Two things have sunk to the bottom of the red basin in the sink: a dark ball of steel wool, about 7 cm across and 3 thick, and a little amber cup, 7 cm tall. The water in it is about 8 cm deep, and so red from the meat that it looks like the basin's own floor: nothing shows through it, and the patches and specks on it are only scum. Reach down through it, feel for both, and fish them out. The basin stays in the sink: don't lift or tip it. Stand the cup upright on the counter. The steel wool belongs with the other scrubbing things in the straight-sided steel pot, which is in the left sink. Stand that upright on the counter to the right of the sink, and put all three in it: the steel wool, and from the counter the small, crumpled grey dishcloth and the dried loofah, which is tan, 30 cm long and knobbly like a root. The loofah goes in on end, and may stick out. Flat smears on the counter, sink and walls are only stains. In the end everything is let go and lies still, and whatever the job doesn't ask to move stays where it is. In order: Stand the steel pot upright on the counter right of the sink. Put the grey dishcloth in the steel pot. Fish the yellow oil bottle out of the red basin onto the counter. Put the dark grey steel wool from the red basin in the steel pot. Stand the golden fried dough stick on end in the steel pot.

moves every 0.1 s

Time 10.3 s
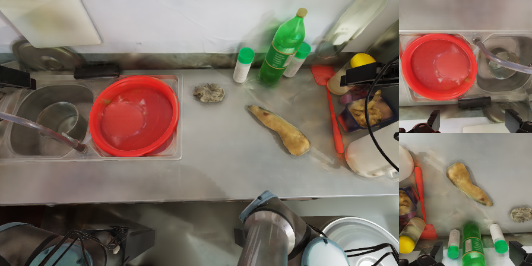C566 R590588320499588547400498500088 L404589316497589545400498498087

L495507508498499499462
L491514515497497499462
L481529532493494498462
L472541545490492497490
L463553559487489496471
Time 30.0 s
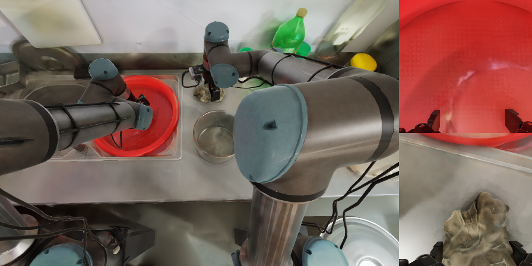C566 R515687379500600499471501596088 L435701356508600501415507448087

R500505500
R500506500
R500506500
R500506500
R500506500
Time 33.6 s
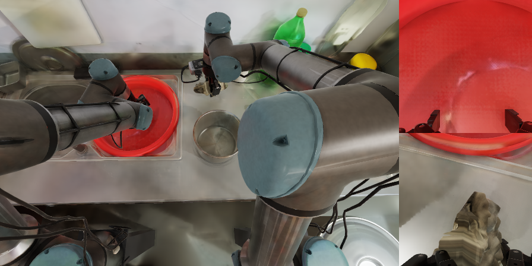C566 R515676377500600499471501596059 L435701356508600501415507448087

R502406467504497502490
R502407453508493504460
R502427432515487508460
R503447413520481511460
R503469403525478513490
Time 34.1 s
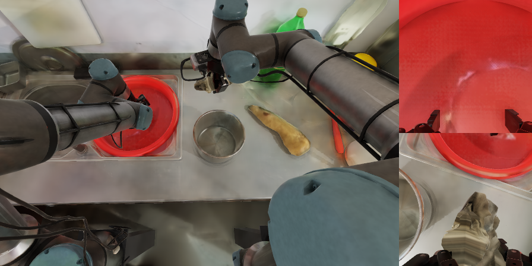C566 R516651362494599510462489592057 L435701356508600501415507448087

R504485397527476514490
R504495405526477513490
R503500413524479512490
R502502431519483510490
R501503447515486508490
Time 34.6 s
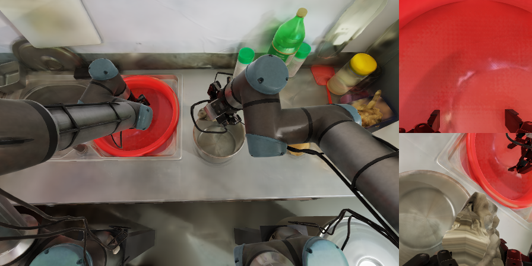C566 R517648335476592530447461575057 L435701356508600501415507448087

R501502465510491505490
R501502479506495503490
R501501489503497501490
R501501495
hold
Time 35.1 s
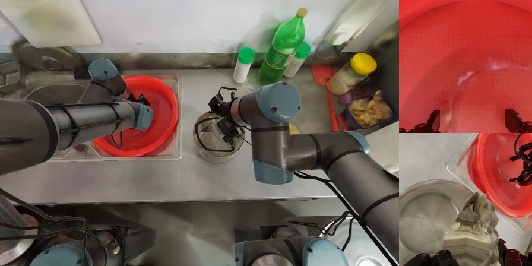C566 R517649328471589535444455569055 L435701356508600501415507448087

hold
hold
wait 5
R498511502
R497523504
R494543507
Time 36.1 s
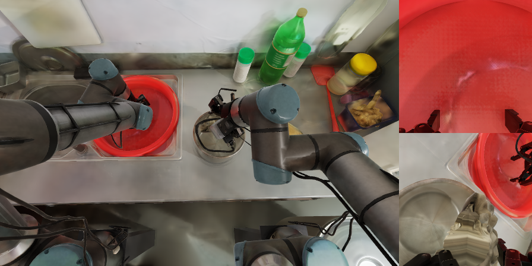C566 R517651328471589535443455569055 L435701356508600501415507448087

R492559509
R491565509
R491565509
R492557508
R493548506
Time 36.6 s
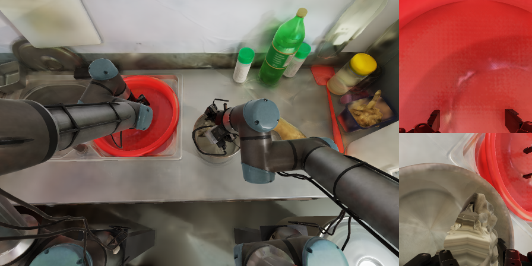C566 R514669331471589535443455569054 L435701356508600501415507448087

R494540506
R494535505
R495531505
R495528505
R496521503
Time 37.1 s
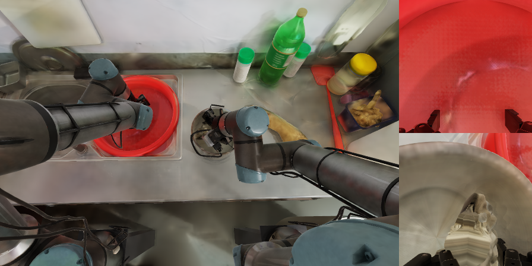C566 R513679333471589535443455569054 L435701356508600501415507448087

R497514502
R498508500
R499504500
R499502499
hold
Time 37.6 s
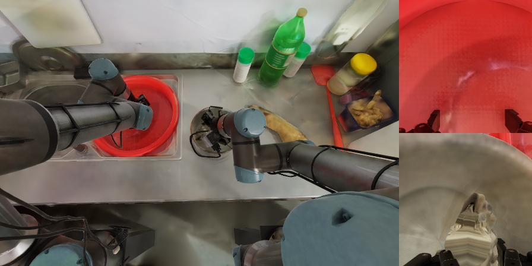C566 R512682334471589535443455569054 L435701356508600501415507448087

hold
hold
hold
R503499497500500500514
R506498494500500500513
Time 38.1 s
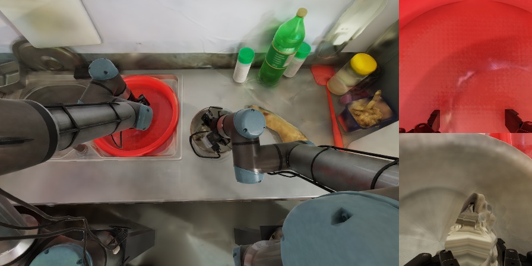C566 R512682333471589535443455569053 L435701356508600501415507448087

R508498492500500500532
R509498491500500500532
R507498493500500500528
R505498495500500500518
R503488497
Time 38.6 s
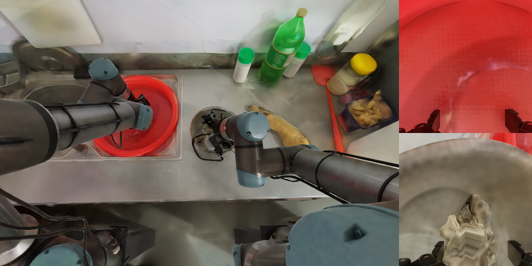C566 R514681331472589535443455569085 L435701356508600501415507448087

R502478498
R502464499
R502452500
R502438500
R502429500
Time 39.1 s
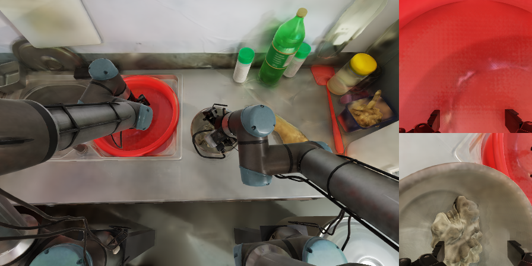C566 R514671330472589534443455569084 L435701356508600501415507448087

R503423500
R503420500500499500500
R509430503499492498500
R515441505497486496500
R525460511495475493500
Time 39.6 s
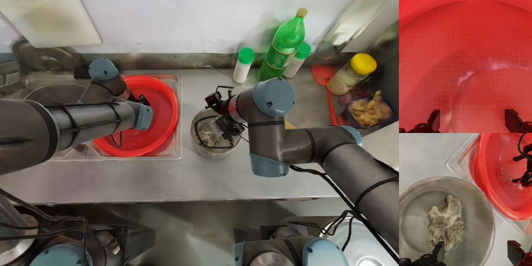C566 R516650331471590532439457566084 L435701356508600501415507448087

R534476515492466490500
R543488520490457488500
R550496523488450486500
R555500526487446485500
R558502527487443484500
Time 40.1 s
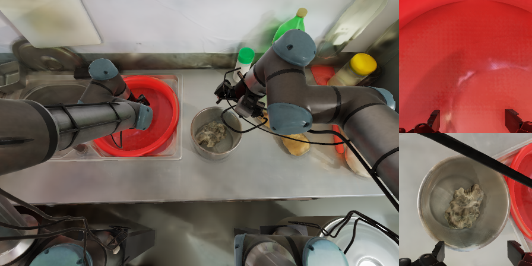C566 R527646336474596513414471541084 L435701356508600501415507448087

R559503527486442484500
R560503528486442484500
R560504528486441483500
R560504528486441483500
R559504528486443483500
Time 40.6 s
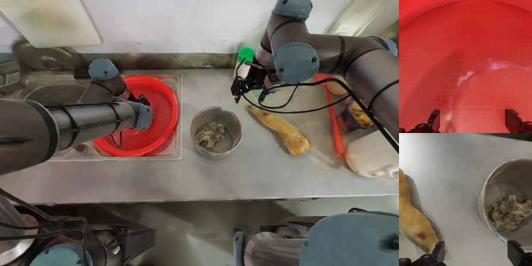C566 R547648345494599486402491480084 L435701356508600501415507448087

R557503528486444484500
R551508526487450486500
R546512523489455487500
R536525519491465490500
R528536514493473492500
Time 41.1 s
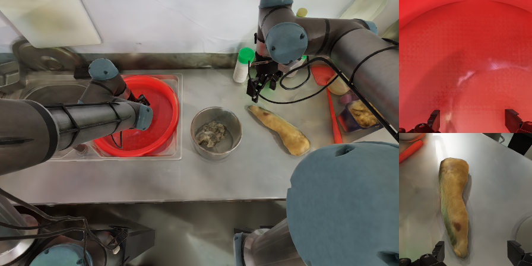C566 R561651352518595477423499436084 L435701356508600501415507448087

R518538510496482495500
R511537506497489497500
R506527503498494498500
R503517501499497499500
R502510501
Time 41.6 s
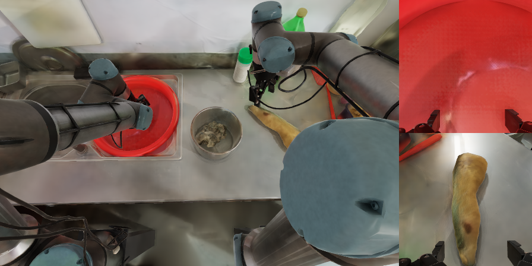C566 R565660354525594476432500427084 L435701356508600501415507448087

R501505500
R501502500
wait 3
L499504499
L498508499499501500500
L498508498
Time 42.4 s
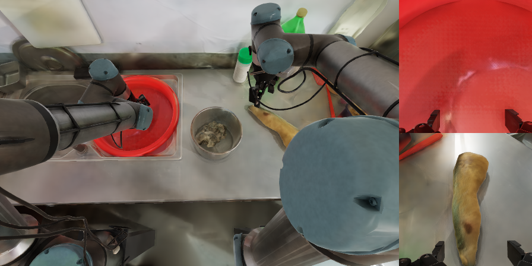C566 R565661354525594476432500426084 L435701356508600501415507448087

L498511498
L499512499
L500514499
L501516499
L501515499
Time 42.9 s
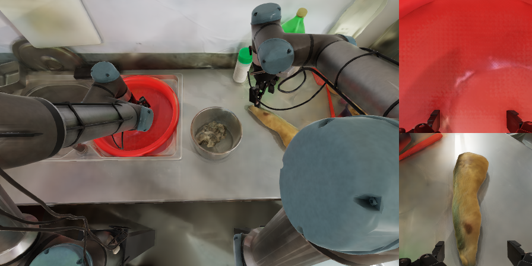C566 R565661354525594476432500427084 L434705356508600500414507449087

L501514499
L501513499
L501512499
L501511499
L501511499
